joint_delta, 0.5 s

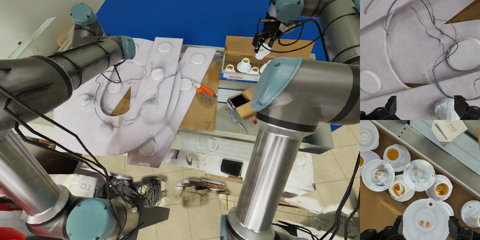R joints 84 -41 48 -97 -90 -39, 818 -236 134, 0 0 -100, -54 84 0, 71. L joints 94 -64 94 -139 -78 -63, 691 518 141, 31 24 -92, -90 39 -20, 87. Camera 78 -7 752, 44 15 -89, 17 -98 -8

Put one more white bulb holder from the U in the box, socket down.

R500500500500500500459 L551543491446591694501
